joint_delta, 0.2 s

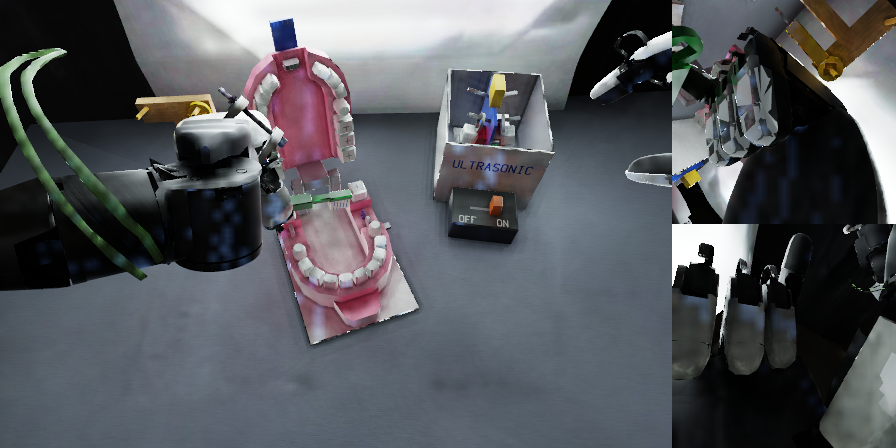R joints -58 -47 78 -15 82 -24, 451 -198 235, -12 87 -47, -65 -43 -62, 53, tips 37 111 71, 39 34 79, 25 72 4, 39 72 -9, 54 69 -26. L joints 21 -73 60 -106 -66 143, 490 134 96, 18 -55 -81, 94 33 -1, 14, tips 32 -89 67, 31 -50 67, 17 -69 6, 32 -69 -7, 46 -70 -20. Camera 180 42 485, 59 3 -81, -1 -100 -5

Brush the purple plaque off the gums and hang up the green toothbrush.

R500500500500500500505t500500500i500500500 L502494505504499500486t500500500i500500500
